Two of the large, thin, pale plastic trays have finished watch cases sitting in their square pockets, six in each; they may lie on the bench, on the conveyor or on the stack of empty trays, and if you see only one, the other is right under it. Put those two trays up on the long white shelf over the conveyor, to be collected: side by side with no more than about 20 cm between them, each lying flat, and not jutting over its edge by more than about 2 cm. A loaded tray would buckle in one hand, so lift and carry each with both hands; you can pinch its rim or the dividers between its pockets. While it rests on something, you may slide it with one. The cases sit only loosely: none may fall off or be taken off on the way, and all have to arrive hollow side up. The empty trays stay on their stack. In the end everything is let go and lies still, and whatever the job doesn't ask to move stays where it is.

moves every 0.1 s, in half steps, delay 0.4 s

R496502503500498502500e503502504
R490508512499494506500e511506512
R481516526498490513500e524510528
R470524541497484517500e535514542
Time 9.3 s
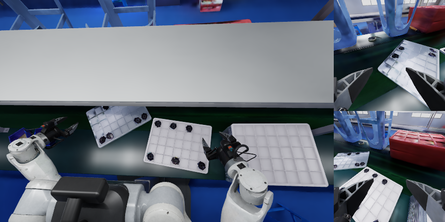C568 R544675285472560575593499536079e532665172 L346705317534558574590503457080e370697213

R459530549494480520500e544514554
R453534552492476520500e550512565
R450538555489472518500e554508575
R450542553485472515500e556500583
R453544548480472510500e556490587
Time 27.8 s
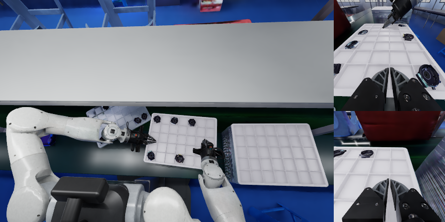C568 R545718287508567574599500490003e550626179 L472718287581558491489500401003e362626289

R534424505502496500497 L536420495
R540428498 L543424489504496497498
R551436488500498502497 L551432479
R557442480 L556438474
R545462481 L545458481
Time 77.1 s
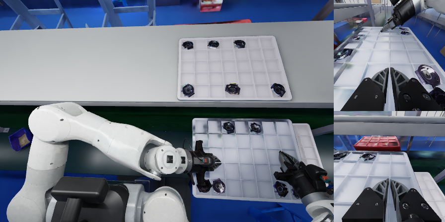C568 R603654264501558582600500498003e540632167 L544654256582558497497500400003e419598283

R506500499 L499500496
R506500499
R506500499
R506492499 L501492496
R506484499 L501484496
R504470499 L499468496
R504458499 L499456496
R504438499 L500436498
R504424499 L500422498
R504416501 L500416498
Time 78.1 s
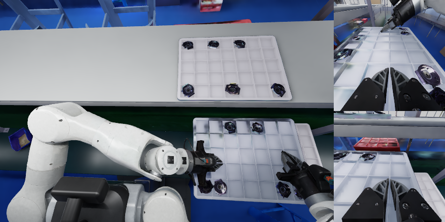C568 R603651264501558582600500498003e540631168 L544651256582557497497500400003e419597283

R504418501 L500416498
R499422506 L495418503
R492424512 L489420508
R475436526e494448509 L470434522
R459448537e489450504 L454446534
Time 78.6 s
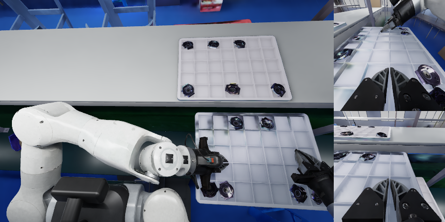C568 R603635263501558582600500498003e542625170 L544635256582557497497500400003e417591280

R466472525 L460468526
R479486517 L475482515
R484490513 L480488512e476488495
R482488514e485472497 L478488513e474488495
R482488514e481464498 L478488515
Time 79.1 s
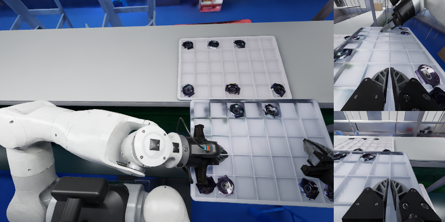C568 R597616270501557582600500499003e542614173 L538616262582557497497500400003e409585278

R485494507 L482492510
R486494511 L480494512
R482496514 L476496513
R480496514e479470496 L477498515
R480496514e475460497 L477498515e473492495
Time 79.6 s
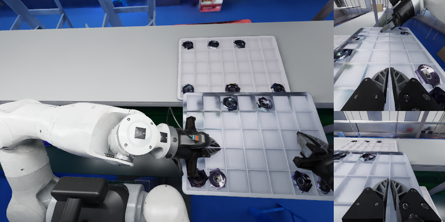C568 R591613274501558582600500499003e540609173 L532612266582557497497500400003e403584278

R482500510 L476500513e472490493
R484498511 L478500513
R482498512e482472500 L478500513
R480500514e475466499 L477502515
R482504510 L476504513
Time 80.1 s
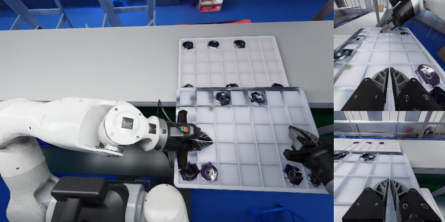C568 R586612278501558582600500499003e537605172 L527611270582557497497500400003e397583278

R480504512 L477506515e474496495
R478502515e480474500 L475504515e474492491
R482498512e474466503 L476502513
R484502509 L478504511
R482504512 L477504515
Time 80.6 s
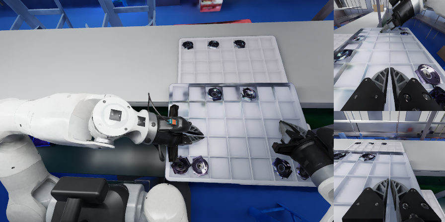C568 R580612282501558581600500499003e534600172 L521611274582557497497500400003e391583279

R480502514 L477504515
R480500514e476472505 L477504515
R480500514e473466506 L475504515e476494491
R484504509 L478506513e479492488
R482502512 L478504515
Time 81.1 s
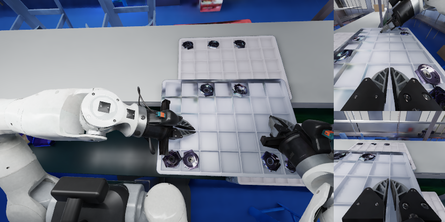C568 R574612286501558582600500499003e531596173 L515611278582557497497501400003e385583278

R480500512 L477504515
R478500513e481478506 L475504515
R480502514e479474508 L477504515
R480502514 L477506515e480498490
R482502512 L478506515e481494487
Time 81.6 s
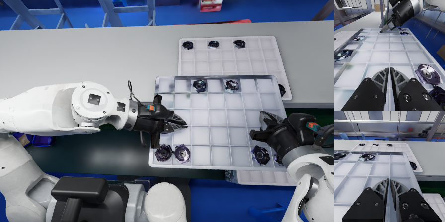C568 R569612290501558582600500499003e527592173 L509611282582557497496500400003e379583276

R482500512 L477504515
R480500514 L477504515
R478500515e486482509 L477504515
R478502515e484480509 L477504515
R478502515 L475504515
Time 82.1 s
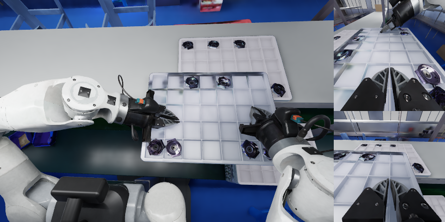C568 R563612294501558581600500498003e525588175 L504611286582557497496500400003e374584275

R482502514 L478506515e483496489
R482502514 L478506515e485494487
R478500515 L477504517
R478500515 L475504517
R478500515 L475504515
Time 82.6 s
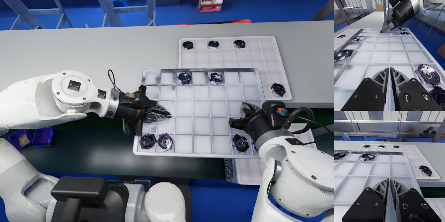C568 R557613298501558581600500498003e522585176 L498612290582557497496500400003e369585274

R479502517 L477504517
R482502514 L478504515
R482502514 L478506515e488498490
R480500514 L477504517e487496488
R479500517 L475504517
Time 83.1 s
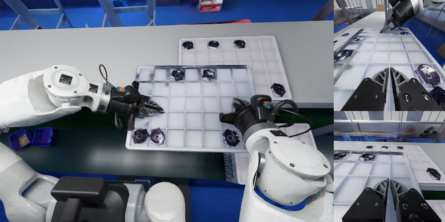C568 R551613302501558582600500498003e522583178 L492612294582557497496501400003e365586273

R479500517 L475504517
R478500515 L477504517
R482500514 L478504515
R480500514 L478504515
R478502515 L477506517
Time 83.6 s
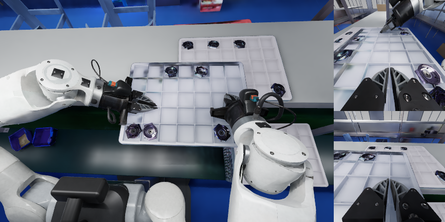C568 R545613307501558582600500498003e520580180 L486612298582557497496500400003e361586271

R479502517 L477506517
R479502517 L475506517e490498492
R479502517 L475506517e492498489
R480500514 L477504517
R480500514 L479504517
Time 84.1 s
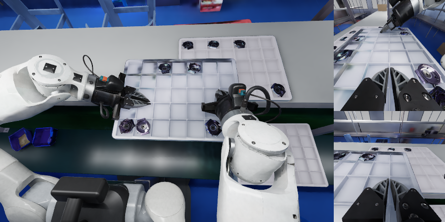C568 R539613311501558582600500498003e519578183 L480612302582557497496501400003e358588270

R479500517 L477504517
R479500517 L477504517
R479502517 L477504517
R479502517 L477506519
R480502514 L479506517
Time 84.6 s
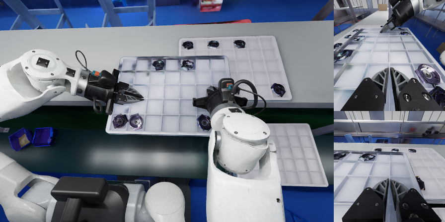C568 R533614315501558581600500498003e517575186 L474613306582557497496500400003e355589268

R480502514 L479506517
R478500515 L477506517
R479502517 L475506517
R477502517 L475506519
R479502517 L477506519
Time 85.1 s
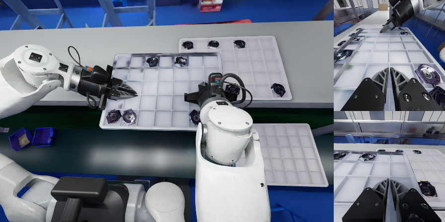C568 R528614319501558581600500498003e515572189 L469613310582557497496500400003e353590268

R480502514 L479506517
R480500514 L479504517
R479500517 L477504517
R477500517 L475504519
R477502517 L475506519
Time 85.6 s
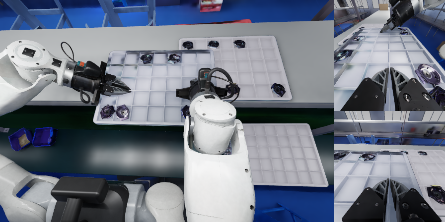C568 R522614323501558581600500498003e513569193 L462613314582558497496500400003e351592267

R479500517 L477506519
R481500516 L479506517
R479500517e504494518 L477504517
R477502517e506496517 L477504519
R477502517 L475506519
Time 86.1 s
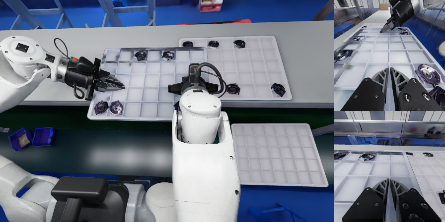C568 R516614327501558581600500498003e511567197 L457613318582558497496500400003e349593266

R477502517 L475506519
R477500517 L475506519
R479500517 L479504517
R479500517e506496519 L479504517
R477502517e512498520 L477506517
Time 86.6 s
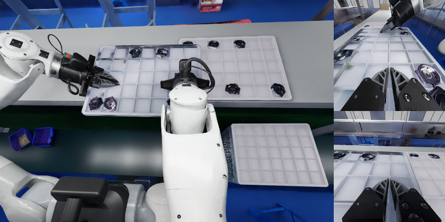C568 R510615331502558581600500498003e510565201 L451614323582558497496500400003e348594266

R475502517 L475506517
R477502517 L475506517
R477500517 L475506519
R478502515e510498520 L477506517
R478502515e517500523 L477506517
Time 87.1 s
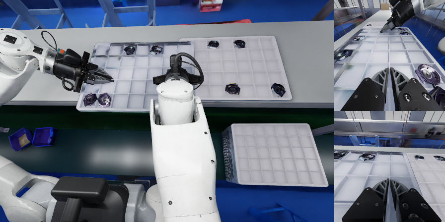C568 R504615335502558581600499498003e510564206 L445614327582558497496500400003e348595266

R477502515 L475506517
R475502515 L475506517
R475502517 L475506517
R475502517e518502529 L475506517e504494501
R478502515e528504529 L477506517e506494501
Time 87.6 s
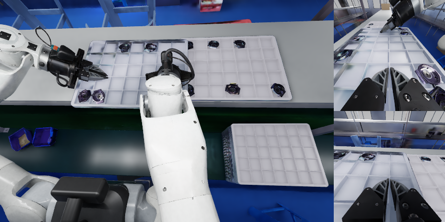C568 R499615338502558581600499498003e510563210 L439614330582558497496500400003e347596267

R478506515 L477506515
R478508515 L477510517
R478510515e517504531 L479512517
R480510514e523506534 L478512515
R480510514 L480512514
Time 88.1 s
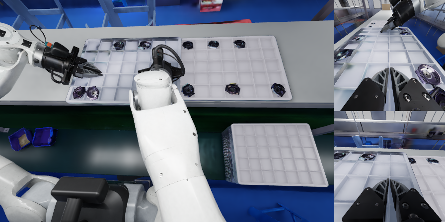C568 R492616343502558581600499498003e512563217 L433615334582557497496500400003e347596267

R482510512 L482512514
R487508509e524508526 L487510509
R493510507e536514527 L493512507
R496514509 L498516509
R497516507 L500518508
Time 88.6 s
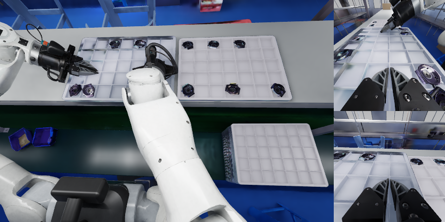C568 R487617346502558582600500498003e515563223 L427617338582557497496500400003e348596268

R499514506e529514523 L500516508
R501512506e536518525 L500514508
R499514506 L499514506
R501512504 L499514506
R501510504e524514520 L501512506e507494503
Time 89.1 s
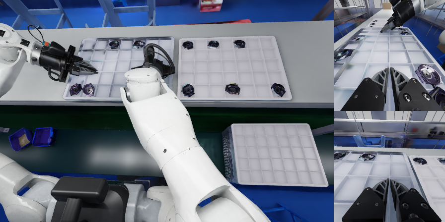C568 R486620348502558582600499498003e518565227 L426619339582557497496500400003e348597268

R501508504e531518522 L501510506e509492502
R499510504 L499510504
R498508502 L499508504
R500506502 L499508504
R500506502e524518518 L501508504
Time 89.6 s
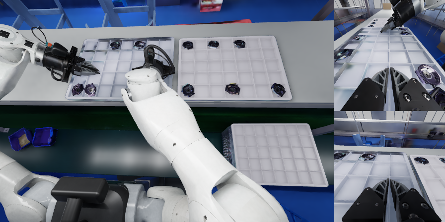C568 R486622349503558582600499498003e524568232 L426621341582557497496500400003e348598269

R500508502e529522523 L501508504
R501510504 L501510504
R501510504 L501510504
R500506502 L499508504
R500506502e517516515 L499508504
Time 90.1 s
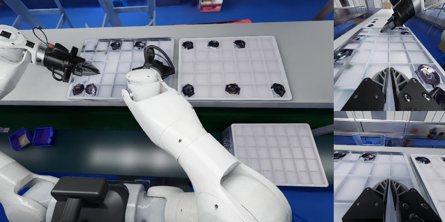C568 R485623350502557582600499498003e528571235 L426623342582557497496500400003e349597269

R500506502e520518518 L499508504
R501510504 L501510504
R500508502 L501508504
R500504500 L500506502
Re508508509 L500504502
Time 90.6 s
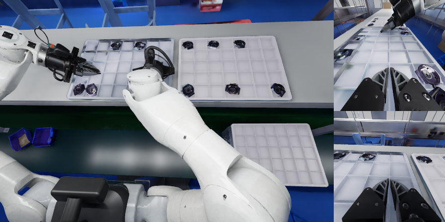C568 R485624351502558582600499498003e531573238 L425624342582557497496500400003e349598270

Re508508509 L500504502
R500504500 L500504502
L500504500
L502504500
hold
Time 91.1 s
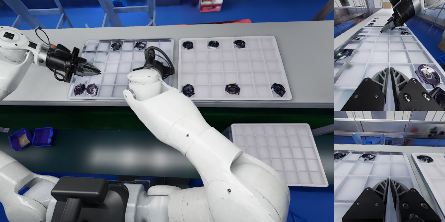C568 R485625351502558582600499498003e533575239 L425625343582557497496500400003e349598270

R500502500498500500529 L500502500500502500530
R500502500498500500529 L500502500500502500530
R500500500500500500520 L500500500500500500520
hold
hold
hold
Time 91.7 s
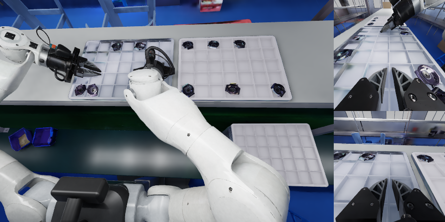C568 R485625351502558581600499498019e533575240 L425625343582557497496500400019e349598270

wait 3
R500488500 L500488500
R500476500 L500476500
R508458490 L501460485
R518446480 L502450471
R535436460 L501444445
R548434445 L497442427
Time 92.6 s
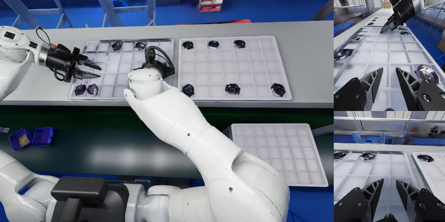C568 R485625351502559581600499498030e533575240 L425625343582557496496500400031e349598270

R541444453 L499450435
R532454465505502503500 L500462451
R518474480 L501480475
R509486494 L500490492
R504496499
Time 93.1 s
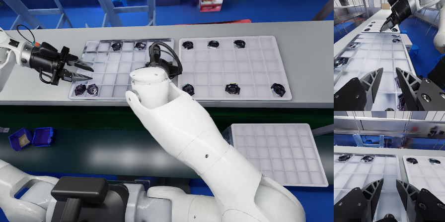C568 R492614342502560580600498499030e538577230 L425613331582558496496499400031e345595263

R504496501
R504496501
R504496501
R504496501
hold
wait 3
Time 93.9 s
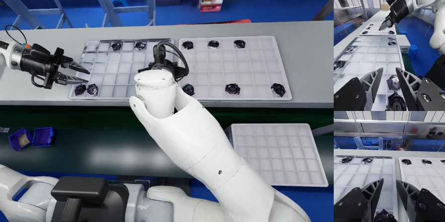C568 R495610338502558581600499498030e541579225 L425609327582558497496500400031e343594259

hold
hold
hold
hold
hold
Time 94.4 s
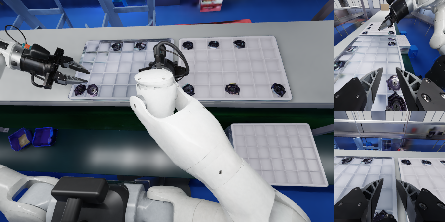C568 R495609338502558581600499498030e541579225 L425609327582558496496500400031e343594259

hold
hold
hold
hold
hold
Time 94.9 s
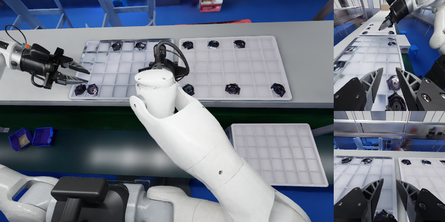C568 R495609338502558581600499498030e541579225 L425609327582558496496500400031e343594259

done
